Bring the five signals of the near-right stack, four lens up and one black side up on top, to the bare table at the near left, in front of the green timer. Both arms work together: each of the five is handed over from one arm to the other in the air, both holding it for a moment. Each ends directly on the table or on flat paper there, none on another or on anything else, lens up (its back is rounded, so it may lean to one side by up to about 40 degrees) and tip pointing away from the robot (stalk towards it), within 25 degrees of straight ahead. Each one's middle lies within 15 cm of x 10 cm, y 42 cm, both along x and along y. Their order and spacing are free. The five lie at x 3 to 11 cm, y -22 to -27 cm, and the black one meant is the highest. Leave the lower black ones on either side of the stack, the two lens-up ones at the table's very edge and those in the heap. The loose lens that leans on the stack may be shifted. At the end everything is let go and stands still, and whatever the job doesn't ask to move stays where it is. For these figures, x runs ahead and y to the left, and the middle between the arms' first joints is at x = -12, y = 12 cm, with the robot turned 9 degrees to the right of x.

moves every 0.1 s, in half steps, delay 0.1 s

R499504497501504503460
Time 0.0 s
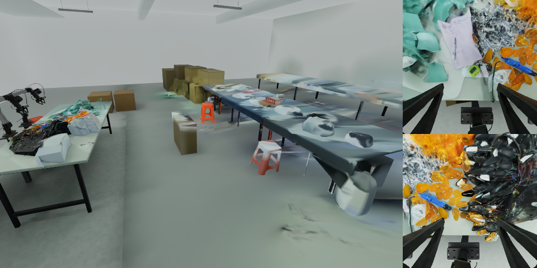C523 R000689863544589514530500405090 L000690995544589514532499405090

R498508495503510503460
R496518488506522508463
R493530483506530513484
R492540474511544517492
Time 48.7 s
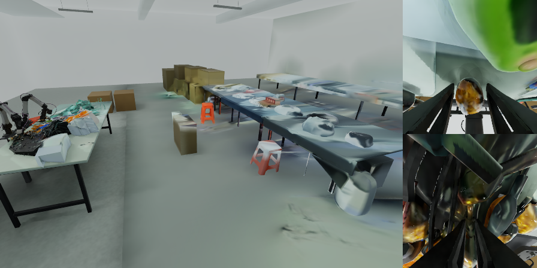C523 R000754829493600502419495442014 L000761986467593484545500410053

R497496501 L500494500
R497492503 L502490501
R493482508 L504476501499498497500
R489472513 L508460503499496497500
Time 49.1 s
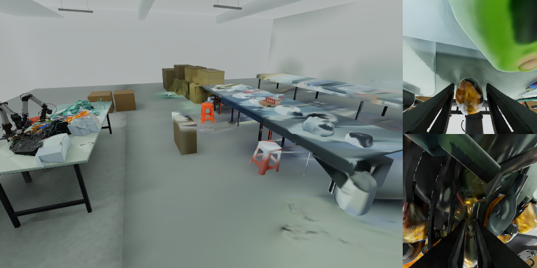C523 R000754829492600502418495443014 L000761986467593484545500411053

R483452524 L516438502495488490500
R482434534 L525418502495480483500
R484420552501500490490 L534406495492466476500
R487416567503502486490 L540404482487458472500
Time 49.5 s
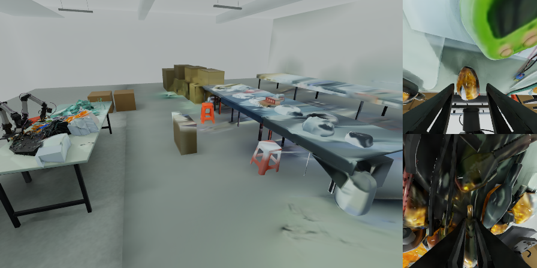C523 R000749833492600502418494443014 L000754987473594480550496413053

R497422592508504477490 L554410466482448468535
R503430611514508473490 L569414456479442465535
R516448633520512462490 L587422446475438462518
R524462647524516456490 L602426441477434458500
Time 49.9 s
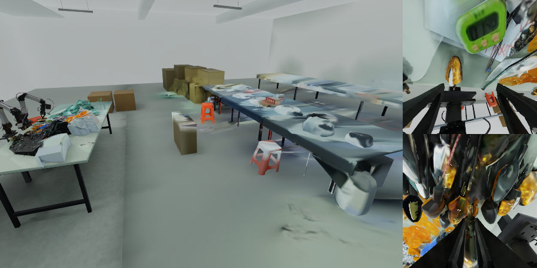C523 R000738846504600503418505442014 L000743983493595469568481429088

R538470656527520448490 L613430438476434455500
R554466659530524441490 L626430439479434452500
R571462659532526435490 L626434439477432451500
R579458660535528432490 L627436441477430451500
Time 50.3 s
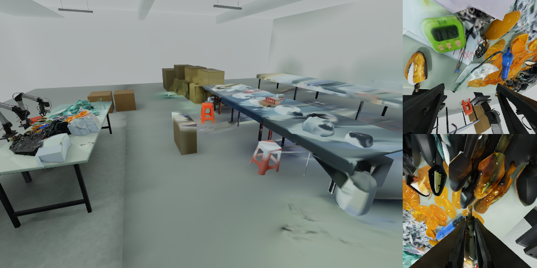C523 R000736871523596513421526445014 L000735973521590462581462455088

R586452658534532429490 L630432444476430449500
R590444657535532425490 L636426451476428447500
R592438658538534424490 L641422457477428445500
R593438656538534422490 L641416463479428446500
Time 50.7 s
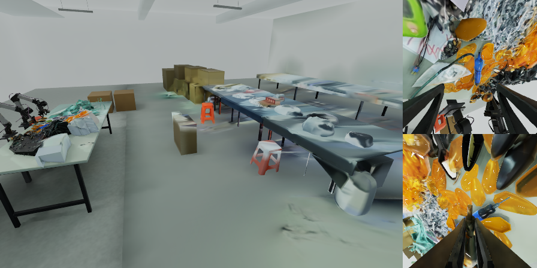C523 R000735897547585522429552453014 L000730961547580463582445485088

R592432654540532423490 L628418474482434449500
R588424652543530422490 L616416484486438450500
R583412636543528428490 L594424497490450456500
R578398626544524431490 L575432505493460461500
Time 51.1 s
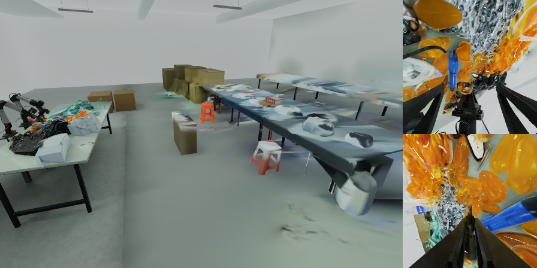C523 R000737919569568524442572462014 L000725953567569472574433512088

R567392598540522440490 L553446512496472469500
R552400574536518451490 L538460512500482477500
R537416545528514463490 L526466509500490481500
R526428528525510473490 L523468506502494484500
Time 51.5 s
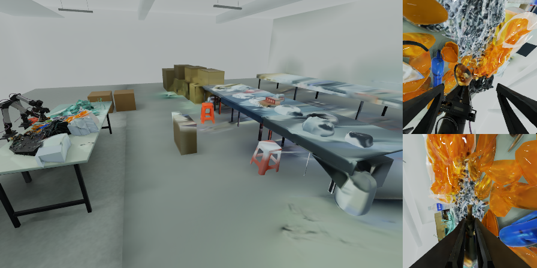C523 R000733932583550525456586473014 L000721953575563479566428523088

R520438520520508480490 L520470503503496484500
R514444520517506483490 L520472503503498484500
R512448519514504484490 L518474502503498486500
R512450519514504484490 L512480502501500490500
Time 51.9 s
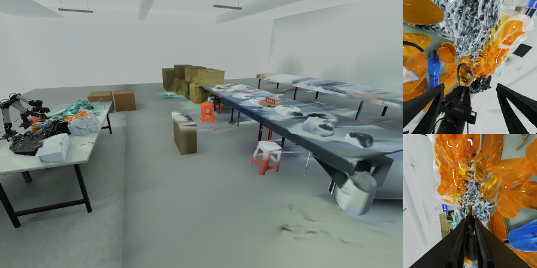C523 R000730933586546524459588477014 L000719954577560481563426524088

R510454519514502486490 L508486501502500494500
R508466513510502491490 L504490499
R504482506506500496490 L502494501
R501492503 L500494500
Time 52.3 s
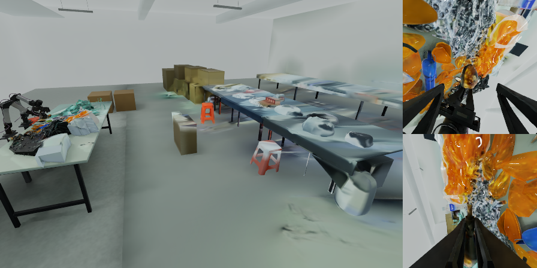C523 R000725935588539525464592483014 L000718954579558482561424524088

L501494498
L500494500
L500494500
L500494500
L500494500
L500494500
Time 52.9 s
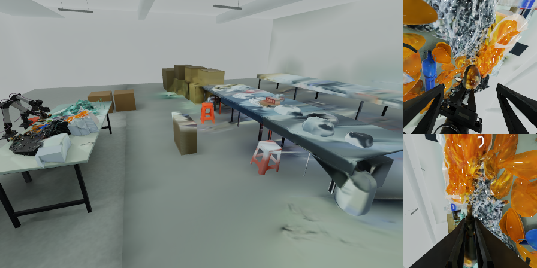C523 R000724935589539526465592484014 L000718954579558482561424523088

L500494500
L500496500
hold
hold
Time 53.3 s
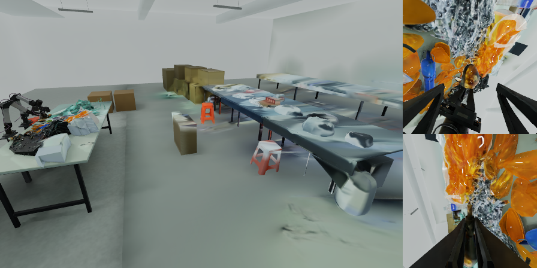C523 R000724935589539526465592484014 L000717954580558482561424523088

hold
hold
hold
hold
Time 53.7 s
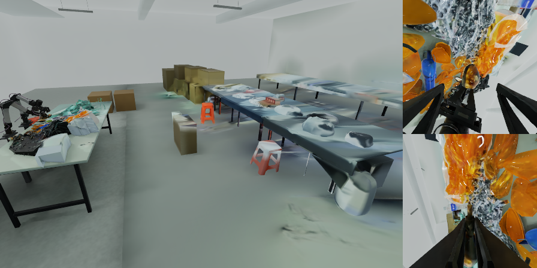C523 R000724935589539526465592483014 L000717954579558482561424523088

hold
hold
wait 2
L509504493
L517508487
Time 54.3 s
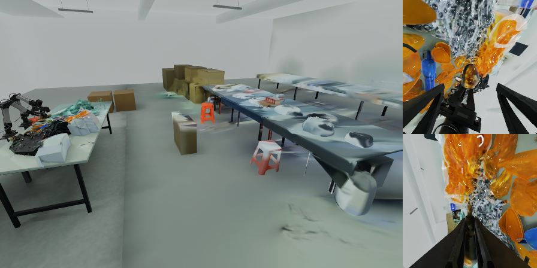C523 R000724935588539526464592483014 L000717954579558482561424523088

L530518475
L540528470
L539530474
L536526481
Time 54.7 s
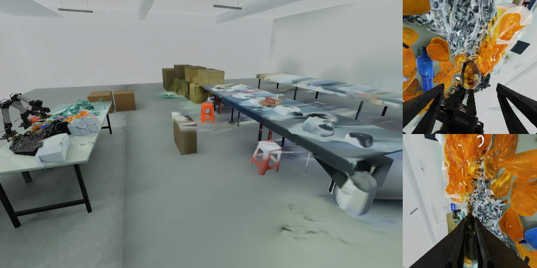C523 R000724935588539526464592483014 L000719950578559480562424521088

L534518489499494497500
L533516491499494497500
L529516491
L527516490
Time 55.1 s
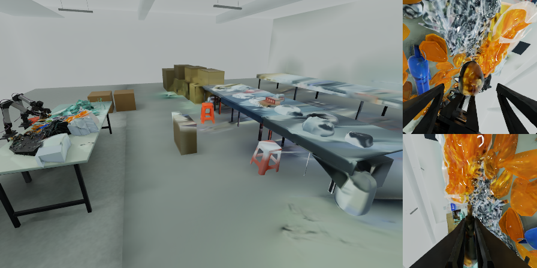C523 R000724935588539526464592483014 L000721947579559481562424521088

L519514494
L518516496
L520520497
L523522495
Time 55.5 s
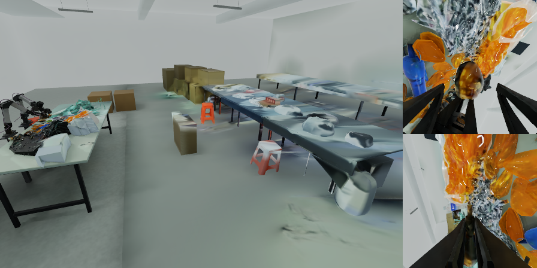C523 R000724935588539526464592483014 L000722947579558481561424522088

L518520496
L514516496
L510512497498498499460
L510512497498498499460
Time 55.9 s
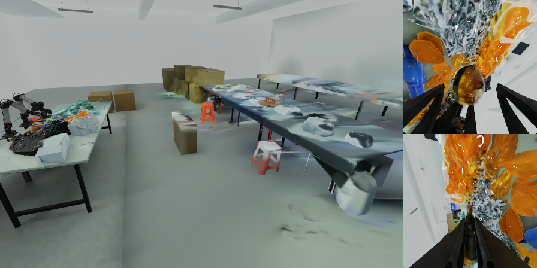C523 R000724935588539526464592483014 L000723946579558481561424522078

L507514498498498499460
L507514498498498499460
L506512500500498500460
L506510502500498500460
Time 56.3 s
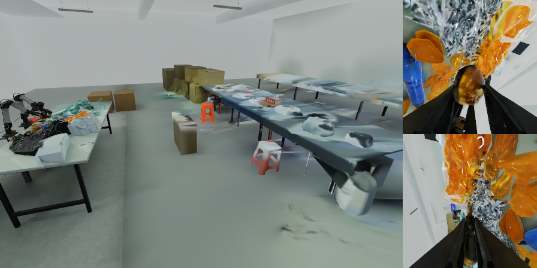C523 R000724935588539525464592483014 L000723946579558481561424522046

R496498505 L505508504500498500460
R497496508 L504506506
R497496508 L504504508
R497496509 L504504508
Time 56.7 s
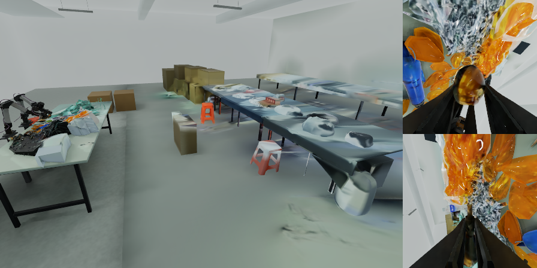C523 R000725934589540524464592482014 L000724945579558479561424523046

R497496509 L504504508
R497496509 L502504507
R497496509 L504504508
R497496509 L504504508
R497496509 L503504510
R497496509503498499527 L504504508
R497496509503498499527 L502504507
R497496508503498499521 L502504507
R505500498 L497496503
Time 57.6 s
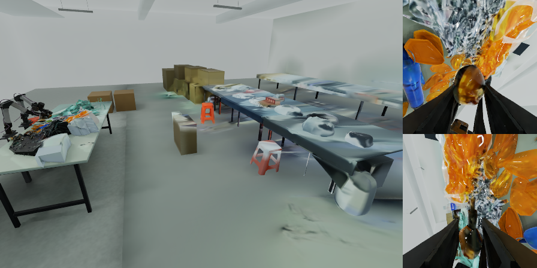C523 R000724936588539527465592483039 L000725946579558481561424523046

R508502490 L496494499
R508504490 L495494496
R503504484 L494494504
R501504479 L493492513
R495506456497502503500 L484492522501506503490
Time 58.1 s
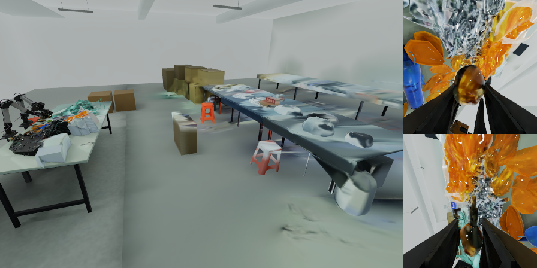C523 R000724936588538527465592483040 L000725946579558482561424523046

R489510435495502507500 L473494533502510505490
R482516407495502515485 L451500538506522513490
R478522388492502523485 L430508537508532518490
R469534366488502534491 L403524529511548529490
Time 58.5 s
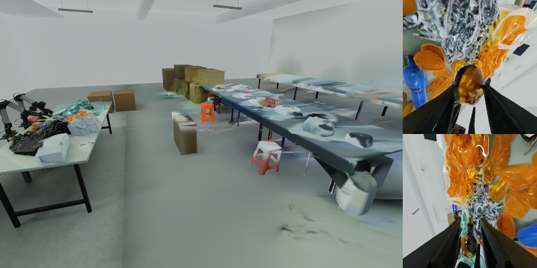C523 R000722926588539527463592486029 L000724953578560481562425521046

R463546353485502543500 L383536518514558537490
R457558347482500551500 L368544508514568543490
R449570344479496558500 L360540499514574545490
R443578344478494562500 L360530499512576543490
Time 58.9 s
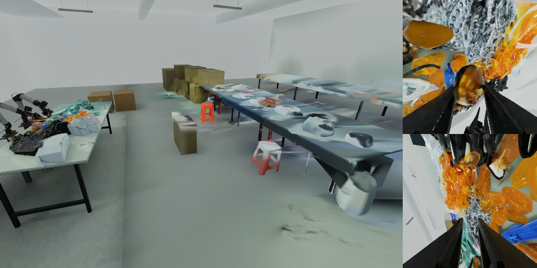C523 R000720903583551522451586489025 L000729961562573472576436500046

R435582347478490567500 L356528498512576543490
R429582354480488569500 L351532500512576545490
R423580358481484570500 L347536501510576548490
R425570371485482567500 L351540502509574552490
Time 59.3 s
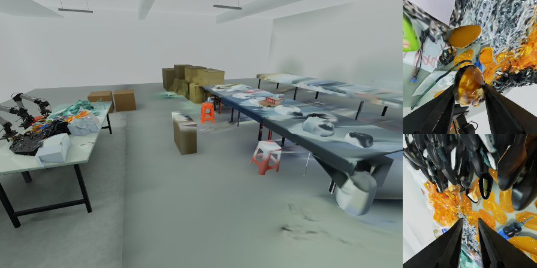C523 R000726874569571513430570488025 L000733964538586465582451469046

R432554382491480562500 L354540505509572552490
R440552400494480559500 L363538509511572553490
R443558410496480558500 L370536513511570553490
R446558430496480552500 L385534514511568553490
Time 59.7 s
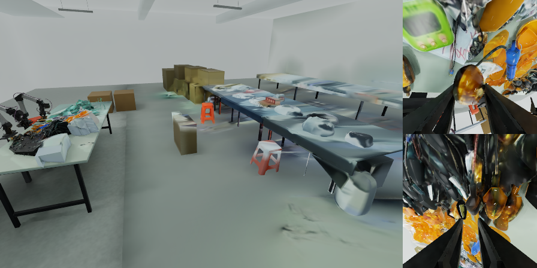C523 R000733851548588507413548488025 L000740967508593465575472440046

R454550445499482544500 L395534516511566553490
R463536466501484534500 L409526512509558548490
R470526477501486528500 L418520509508552543490
R476518491501488520500 L428508504504540537490
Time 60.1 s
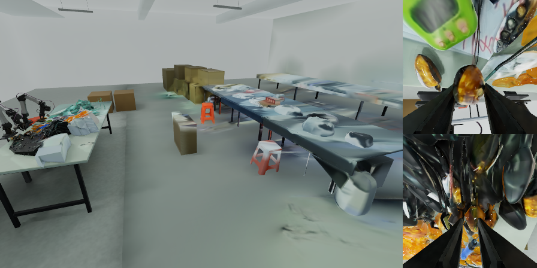C523 R000739840531595507407531483025 L000747971482595475558490419046

R478512501501492515500 L436502501502530535490
R482510504502494511500 L442496496498520529490
R483510505502496511500 L446492491495512526490
R484510503502496511500 L449490488493508525490
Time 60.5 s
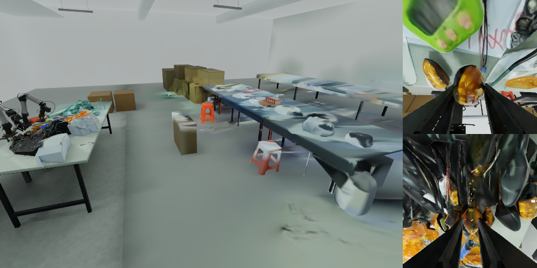C523 R000740839528596508406529481025 L000750973474595483547497412046

R483510505502496511500 L450488486493506525490
R486508504503498510500 L450488484493504525490
R490504503502498505500 L450488484493504525490
R496502501 L455490484492502523490
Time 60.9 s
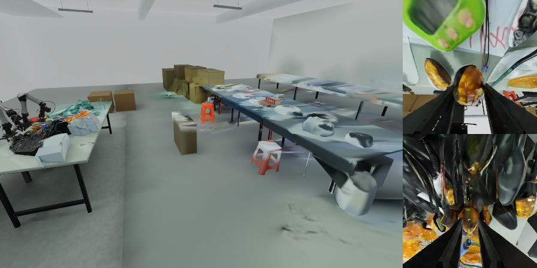C523 R000741840524597509406526479025 L000749973472595483546498411046

L462492488493502519490
L469492491495500515490
L479494493497500509490
L489496496498500506490
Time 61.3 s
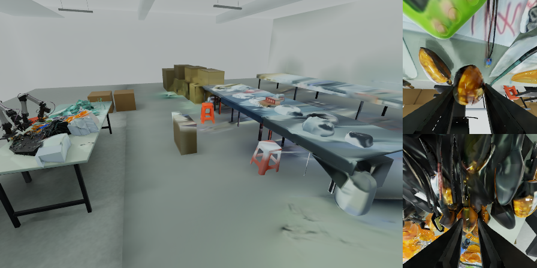C523 R000741840523597509405525479025 L000749972465592482545499411046

L494498498
hold
hold
hold
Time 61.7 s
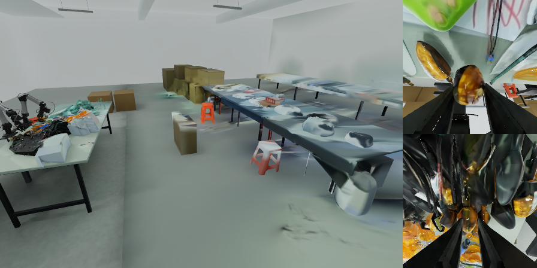C523 R000741840523597509405525479025 L000748971463591481545500411046

hold
R506506496 L503506499
R512514491 L503512499
R519526488 L503522499
R526532486 L506532500
R523524489 L512528502
R517524493 L516530503502500494490
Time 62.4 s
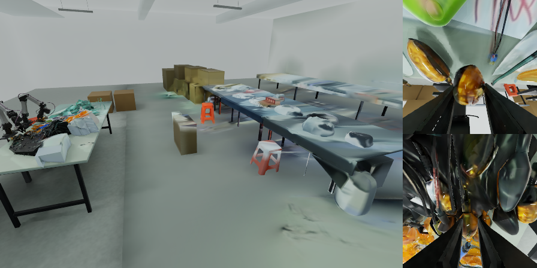C523 R000745838522597510405523480025 L000751971461590480545500410046

R513526498 L518530504503500492490
R506526502 L514528503503498492490
R501530504 L514526503502498494490
R498530506 L516524503503498492490
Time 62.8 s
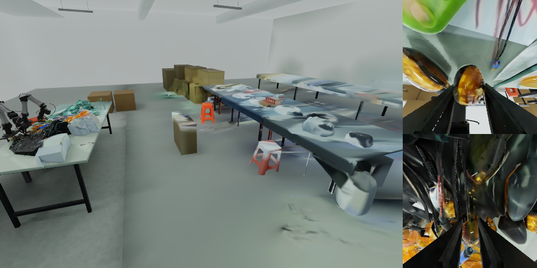C523 R000747837524597509406525479025 L000754971461590480545500410046

R498530506 L516524503502500494490
R498530506 L514524503502500494490
R498528506 L512524502502500494490
R497528508 L512524502502498494490
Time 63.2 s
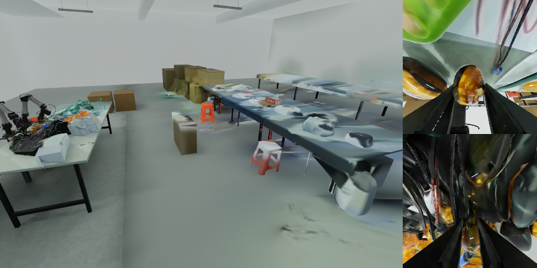C523 R000750837524597509406526479025 L000757971461590480544500410046

R495524509 L512518502502498494490
R493520508 L514512503502498494490
R493514508 L513510505503500492490
R492514510 L513510505502498494490
